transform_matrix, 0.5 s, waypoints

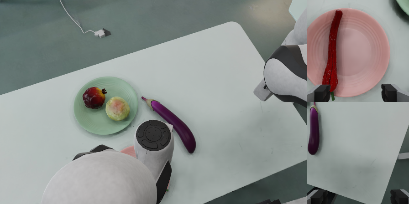R 319 -381 270, 0 0 -100, 34 -94 0, 76. L 266 -21 99, 1 -2 -100, 84 -55 1, 61. Camera 90 50 921, 40 -15 -90, -35 -93 0
right matrix: 0.940 0.340 -0.003 0.319 0.340 -0.940 -0.001 -0.381 -0.003 0.000 -1.000 0.270; gripper: 0.076
left matrix: 0.545 0.838 0.008 0.266 0.838 -0.545 -0.015 -0.021 -0.008 0.015 -1.000 0.099; gripper: 0.061

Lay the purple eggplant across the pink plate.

right matrix: 0.940 0.341 -0.003 0.319 0.341 -0.940 -0.002 -0.381 -0.004 0.001 -1.000 0.270; gripper: 0.078
left matrix: 0.904 0.427 0.003 0.372 0.427 -0.904 0.000 -0.128 0.002 0.001 -1.000 0.120; gripper: 0.060
